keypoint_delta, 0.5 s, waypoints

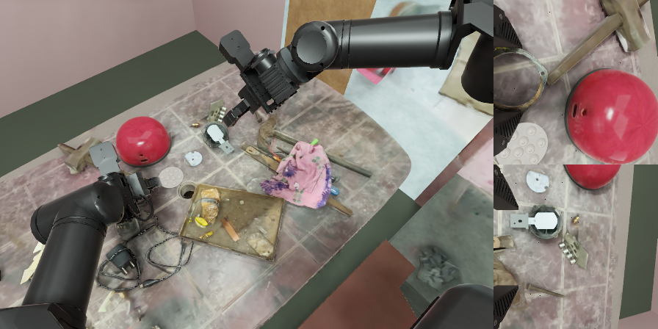R -6 592 571, -25 87 44, 76 -11 64, 92. L -296 737 414, -20 87 45, 90 -2 44, 78. Camera 752, 0 83 56, 100 0 0

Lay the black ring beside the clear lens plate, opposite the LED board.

R499499501504501503498502496 L502503500482501490518500508
